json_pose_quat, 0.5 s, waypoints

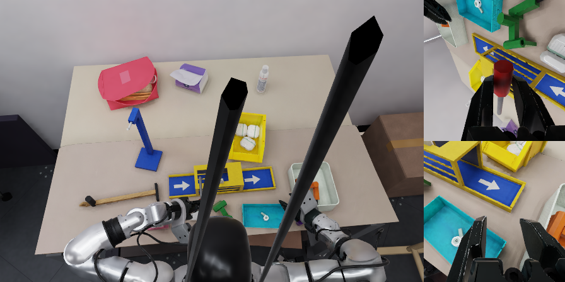R 250 -237 88, 72 42 -54, 52 -85 3, 35. L 216 32 151, 28 -67 -68, -1 71 -70, 18. Camera -49 21 1004, 49 -3 -87, -5 -100 1
{"right": {"position": [0.250, -0.237, 0.088], "rotation": [0.116, -0.843, -0.246, -0.463], "gripper": 0.035}, "left": {"position": [0.216, 0.032, 0.151], "rotation": [0.129, -0.060, 0.916, -0.376], "gripper": 0.018}}

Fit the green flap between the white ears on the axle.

{"right": {"position": [0.208, -0.180, 0.084], "rotation": [0.158, -0.811, -0.261, -0.499], "gripper": 0.036}, "left": {"position": [0.220, 0.041, 0.158], "rotation": [0.129, -0.069, 0.915, -0.377], "gripper": 0.005}}
